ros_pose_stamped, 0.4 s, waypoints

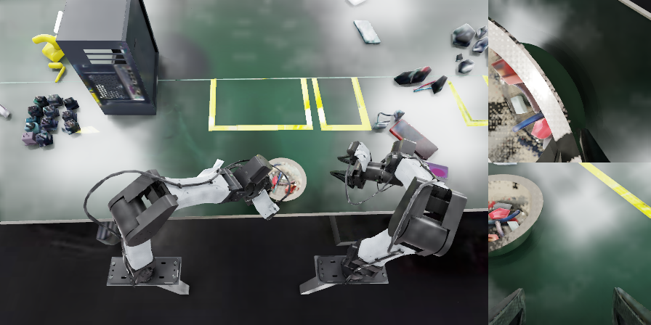R 301 -290 97, 43 75 -51, 86 -50 -1, 59. L 244 -64 43, 27 -52 -81, -42 69 -59, 13. Camera -124 27 939, 46 -2 -89, -1 -100 1
right_pose: {position: {x: 0.3015, y: -0.2900, z: 0.0969}, orientation: {x: -0.754, y: -0.430, z: -0.428, w: 0.251}}
right_gripper: {position: 0.0593}
left_pose: {position: {x: 0.2442, y: -0.0643, z: 0.0432}, orientation: {x: -0.253, y: 0.917, z: -0.301, w: 0.066}}
left_gripper: {position: 0.0125}

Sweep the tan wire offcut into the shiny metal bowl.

right_pose: {position: {x: 0.3015, y: -0.2899, z: 0.0972}, orientation: {x: -0.754, y: -0.430, z: -0.428, w: 0.252}}
right_gripper: {position: 0.0602}
left_pose: {position: {x: 0.2413, y: -0.0623, z: 0.0315}, orientation: {x: -0.251, y: 0.922, z: -0.288, w: 0.059}}
left_gripper: {position: 0.0000}
